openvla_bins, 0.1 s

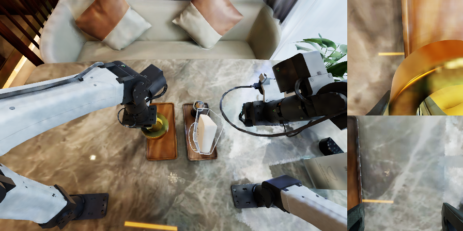R 256 3 446, -4 12 99, 100 -4 5, 74. L -107 36 506, -2 45 89, 100 0 3, 26. Camera 544, 3 -44 -90

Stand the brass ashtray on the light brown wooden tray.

128 128 128 128 128 128 195 131 129 129 127 128 128 0
